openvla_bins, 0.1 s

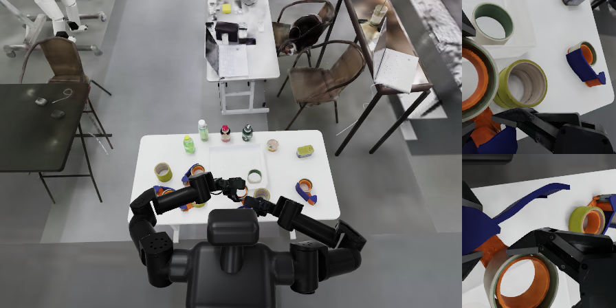R 97 274 1392, -52 12 85, 26 -92 28, 44. L 60 196 1408, 66 27 70, -7 95 -29, 87. Camera 1474, -2 -49 -87

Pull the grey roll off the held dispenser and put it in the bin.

128 127 128 128 128 128 0 128 128 124 128 128 128 109
